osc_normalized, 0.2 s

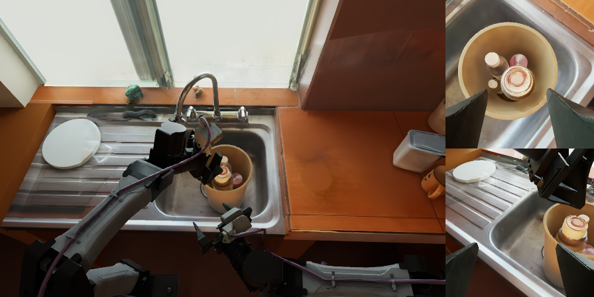R 151 22 219, 80 59 2, 59 -80 -3, 87. L 317 27 202, 54 -66 -52, -77 -64 3, 65. Camera -81 -29 872, 55 4 -83, 4 -100 -2

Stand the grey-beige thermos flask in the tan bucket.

[0.000, 0.000, 0.000, 0.000, 0.000, 0.000, -1.00, 0.003, 0.002, 0.001, -0.001, 0.004, -0.003, -0.52]
